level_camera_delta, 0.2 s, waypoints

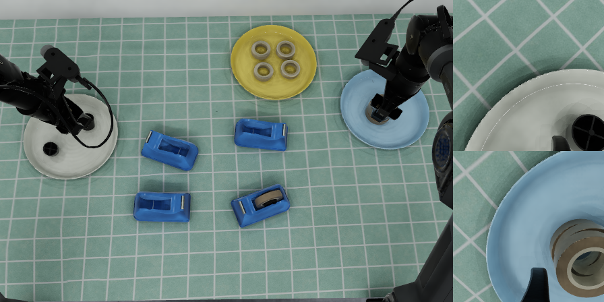R 335 788 409, 1 100 3, 59 -3 81, 72. L -264 797 376, 34 92 21, 73 -11 -67, 45. Camera 858, 3 93 36, 100 -3 0

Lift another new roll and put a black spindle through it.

R500519503498500501501 L509518504501502499501
